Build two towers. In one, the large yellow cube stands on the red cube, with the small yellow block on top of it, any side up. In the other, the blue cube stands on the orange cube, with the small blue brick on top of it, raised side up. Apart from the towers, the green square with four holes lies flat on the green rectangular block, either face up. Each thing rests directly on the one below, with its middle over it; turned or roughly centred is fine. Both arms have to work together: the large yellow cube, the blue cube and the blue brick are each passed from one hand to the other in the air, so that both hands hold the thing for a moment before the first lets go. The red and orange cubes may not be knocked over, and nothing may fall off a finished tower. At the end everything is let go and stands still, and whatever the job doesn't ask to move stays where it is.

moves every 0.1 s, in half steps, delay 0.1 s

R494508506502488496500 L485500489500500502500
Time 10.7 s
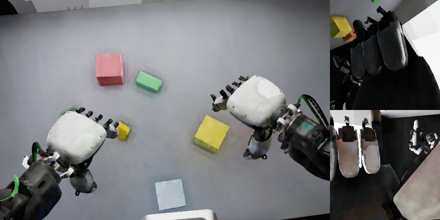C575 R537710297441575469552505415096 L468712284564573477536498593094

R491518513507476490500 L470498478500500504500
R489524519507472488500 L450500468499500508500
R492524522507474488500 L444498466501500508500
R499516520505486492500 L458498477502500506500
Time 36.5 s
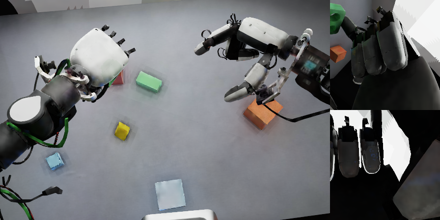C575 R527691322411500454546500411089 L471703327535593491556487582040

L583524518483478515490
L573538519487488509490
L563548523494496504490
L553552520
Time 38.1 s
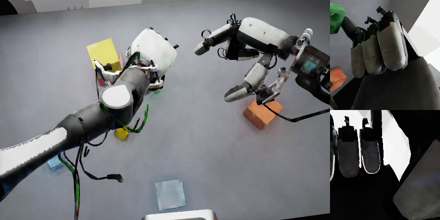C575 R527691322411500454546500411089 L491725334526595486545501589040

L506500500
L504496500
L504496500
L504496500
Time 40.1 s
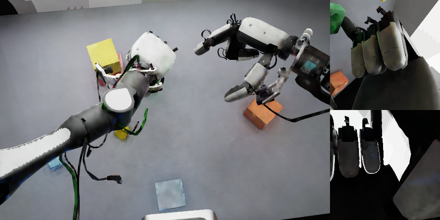C575 R527691322411500454546500411089 L491731334528595486545500589040

L502506500500500502526
L502504500500500500519
L500502500500500500512
L498474500500500500508
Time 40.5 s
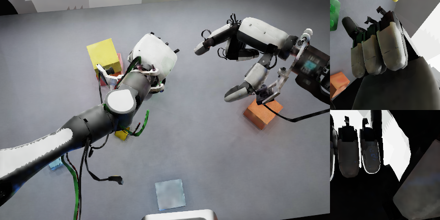C575 R527691322411500454546500411089 L492732334527595486545500589053

L500444500500500500506
L503444484502514494506
L502460470505528492506
L496486442498536494511
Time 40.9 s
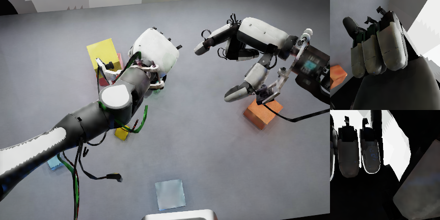C575 R527691322411500454546500411089 L493724333528595485551499586056

L497494428496536496510
L500494422496536496514
L500496420494536498512
L498498446496522500509
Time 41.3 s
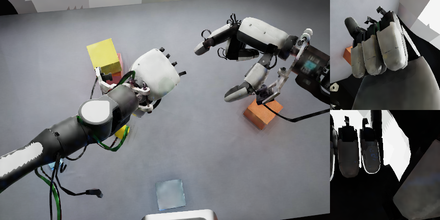C575 R527691322411500454546500411089 L494722320526594477571498571064

L500498446494520498512
L503500434494526498511
L502500442494524498509
L500500440494524500512
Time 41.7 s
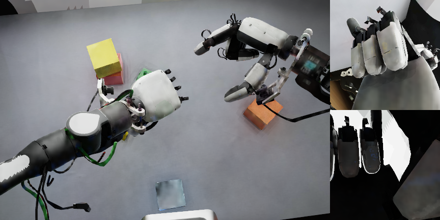C575 R527691322411500454546500411089 L495722309524592470581498558072

L501500434494528500511
L500500444494522500509
L502500440492522497512
L501500434494528498510
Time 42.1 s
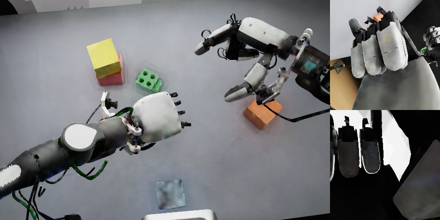C575 R527691322411500454546500411089 L495722298519591463589499545079

L502500442494522498508
L502500444492520497509
L502498448494522500508
L502500450494522500507
